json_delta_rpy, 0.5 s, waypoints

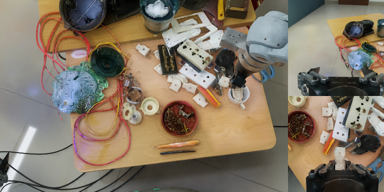R 422 -284 101, 0 3 -100, 83 -55 -2, 22. L 300 347 249, 79 -18 -59, -25 -97 -4, 104. Camera 132 8 1073, 28 -4 -96, -14 -99 0

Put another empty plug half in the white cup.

{"right": {"position": {"x": -17.3, "y": -30.4, "z": -7.5}, "rotation": {"roll": -0.9, "pitch": 0.0, "yaw": -5.5}, "grip": 0.07}}
